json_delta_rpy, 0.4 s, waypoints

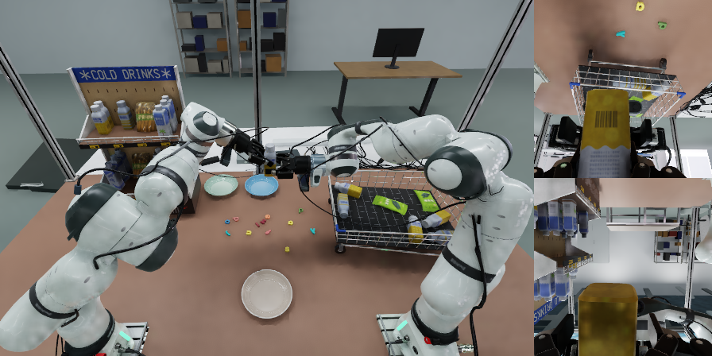R 472 -17 414, 1 100 1, -100 1 0, 79. L 473 -34 436, -2 -80 -60, 100 -2 -1, 46. Camera -361 8 996, 79 -3 -61, -4 -100 0

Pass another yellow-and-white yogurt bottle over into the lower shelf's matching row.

{"right": {"position": {"x": 13.4, "y": -90.9, "z": -22.8}, "rotation": {"roll": -8.2, "pitch": 2.9, "yaw": -0.4}, "grip": 0.90}, "left": {"position": {"x": 15.7, "y": 150.3, "z": -26.9}, "rotation": {"roll": 5.4, "pitch": 0.5, "yaw": 15.3}, "grip": 0.07}}
